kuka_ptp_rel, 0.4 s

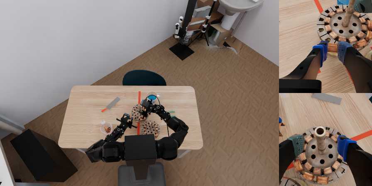R joints 50 36 -66 71 45 26 -10, 365 -17 172, 39 70 -60, 88 -48 1, 54. L joints -14 -41 54 100 -40 19 10, 301 64 147, 76 -38 -52, -45 -89 0, 17. Camera -161 -8 1370, 48 -1 -88, -6 -100 -2

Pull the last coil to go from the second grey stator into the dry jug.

R: PTP_REL {A1 0.22, A2 7.55, A3 2.04, A4 9.12, A5 4.79, A6 0.41, A7 -4.20}
R: GRIP(55.3)
L: PTP_REL {A1 5.54, A2 -10.91, A3 -4.18, A4 0.12, A5 -6.71, A6 -6.10, A7 -6.06}
L: GRIP(0.0)
